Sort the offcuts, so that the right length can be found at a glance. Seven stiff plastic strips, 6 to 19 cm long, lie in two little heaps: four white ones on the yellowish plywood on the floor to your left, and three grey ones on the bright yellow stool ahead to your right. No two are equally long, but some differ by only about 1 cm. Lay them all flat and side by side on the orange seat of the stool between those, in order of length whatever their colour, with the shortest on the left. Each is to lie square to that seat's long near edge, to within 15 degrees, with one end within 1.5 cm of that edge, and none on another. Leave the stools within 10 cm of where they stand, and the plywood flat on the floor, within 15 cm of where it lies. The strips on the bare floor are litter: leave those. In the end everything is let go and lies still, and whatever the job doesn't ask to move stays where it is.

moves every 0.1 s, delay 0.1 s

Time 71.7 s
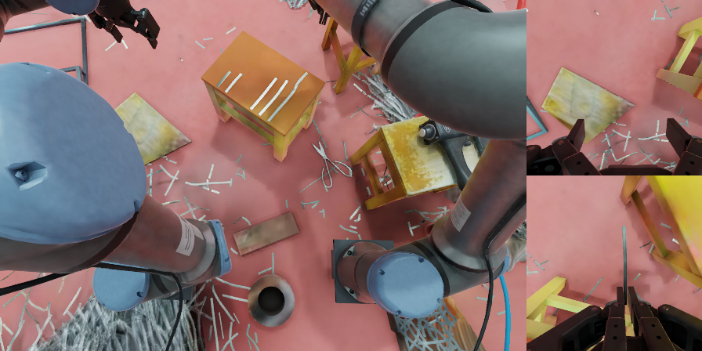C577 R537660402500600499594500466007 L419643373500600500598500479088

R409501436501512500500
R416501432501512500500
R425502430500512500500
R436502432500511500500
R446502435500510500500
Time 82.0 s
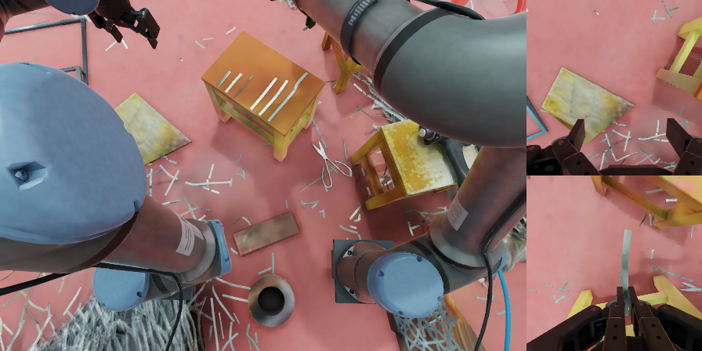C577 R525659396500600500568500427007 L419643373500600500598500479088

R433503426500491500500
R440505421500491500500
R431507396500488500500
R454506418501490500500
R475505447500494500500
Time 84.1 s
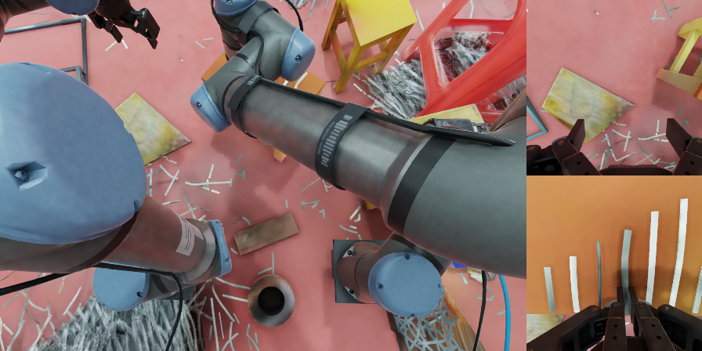C577 R487665348500600500581500442007 L419643373500600500598500479088

R500502500500499500508
R500502500500499500508
R500500500500500500507
R501497500
R500491500500500500540
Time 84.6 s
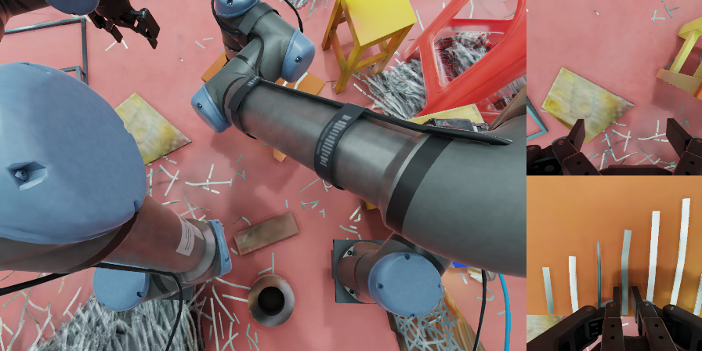C577 R487665348500600500581500442015 L419643373500600500598500479088

R500485501500500500540
R499485501501500500540
R499491501501500500540
R500497501501500500540
R500499501500500500534
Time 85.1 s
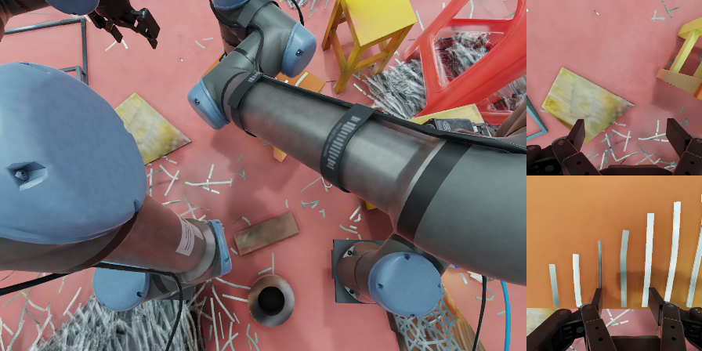C577 R487661348500600500581500442060 L419643373500600500598500479088

R500499501500500500522
R500499500500500500509
hold
hold
R502485506
R508451518500501500500
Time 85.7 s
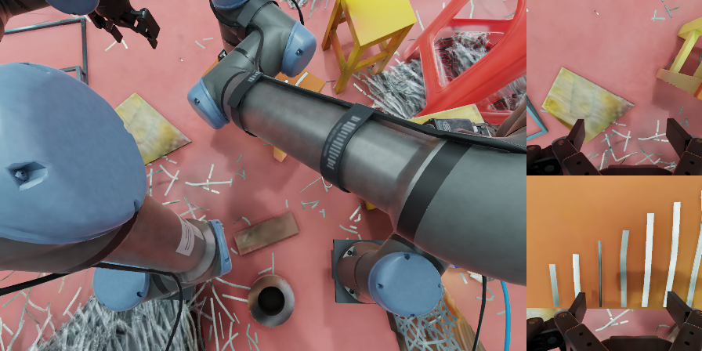C577 R488661348500600500581500442088 L419643373500600500598500479088

R516419527500502500500
R518422523
R511457511
R503488503
hold
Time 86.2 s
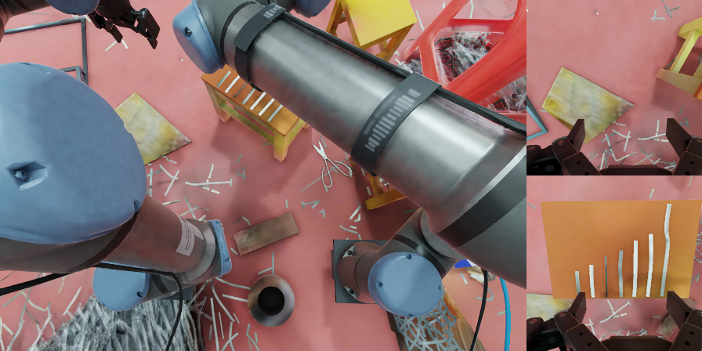C577 R493637356500600500580500440088 L419643373500600500598500479088

hold
hold
hold
hold
hold
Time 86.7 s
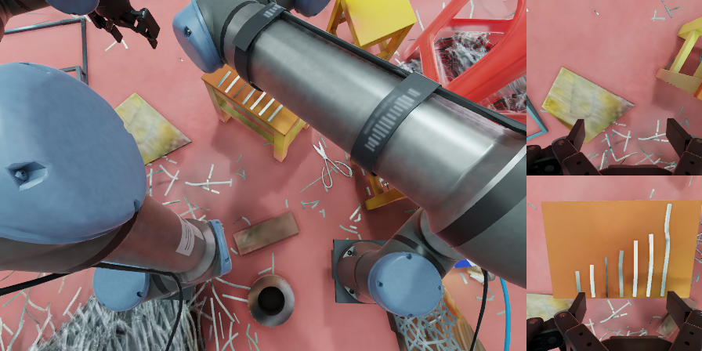C577 R493636356500600500580500440088 L419643373500600500598500479088

hold
hold
hold
hold
hold
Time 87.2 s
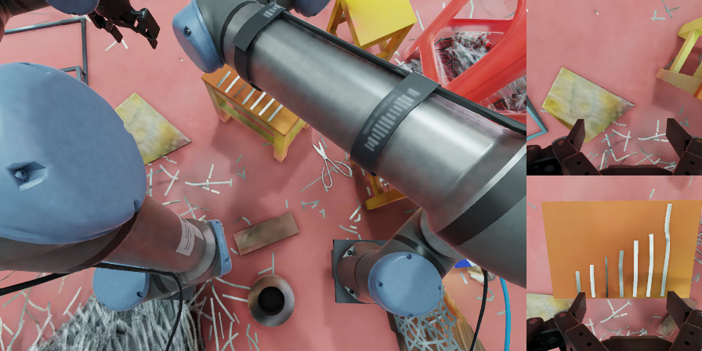C577 R493636356500600500580500440088 L419643373500600500598500479088

hold
hold
hold
hold
hold
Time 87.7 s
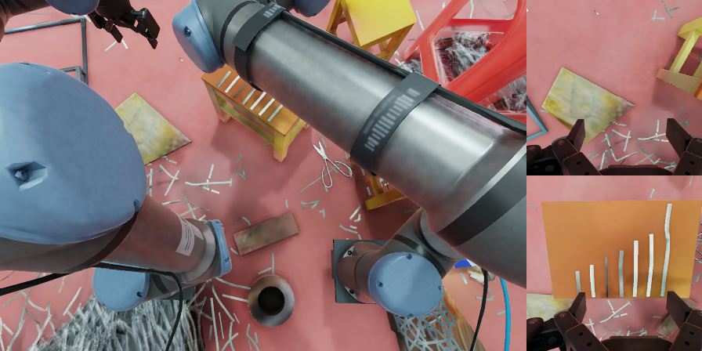C577 R493636356500600500580500440088 L419643373500600500598500479088

done
